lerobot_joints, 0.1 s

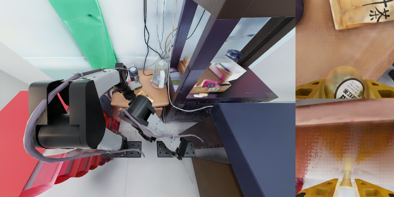R joints 59 140 19 76 35 42, 234 61 262, 79 21 -57, 13 -97 -19, 14. L joints 0 93 61 -46 10 55, 323 123 432, 21 -17 -96, -82 -57 -8, 34. Camera 0 5 914, 52 0 -85, 0 -100 -1
{"right_j1.pos": 59.5, "right_j2.pos": 139.8, "right_j3.pos": 19.3, "right_j4.pos": 76.2, "right_j5.pos": 34.9, "right_j6.pos": 41.9, "right_grip.pos": 15, "left_j1.pos": 0.4, "left_j2.pos": 92.6, "left_j3.pos": 60.6, "left_j4.pos": -45.7, "left_j5.pos": 10.1, "left_j6.pos": 55.1, "left_grip.pos": 36}

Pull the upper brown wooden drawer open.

{"right_j1.pos": 62.8, "right_j2.pos": 136.9, "right_j3.pos": 15.3, "right_j4.pos": 74.8, "right_j5.pos": 31.8, "right_j6.pos": 46.8, "right_grip.pos": 12, "left_j1.pos": 1.9, "left_j2.pos": 84.4, "left_j3.pos": 60.3, "left_j4.pos": -46.9, "left_j5.pos": 4.0, "left_j6.pos": 76.0, "left_grip.pos": 34}
